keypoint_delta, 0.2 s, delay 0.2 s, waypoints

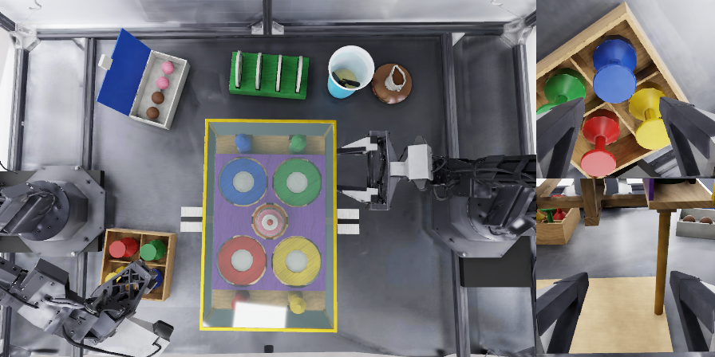R 121 711 81, -100 5 2, 2 1 100, 57. L -267 749 -160, 1 100 -1, -62 0 -78, 52. Camera 865, -1 100 9, 100 1 0

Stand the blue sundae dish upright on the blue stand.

R500499500500501496500501505 L503541504495500498499500506
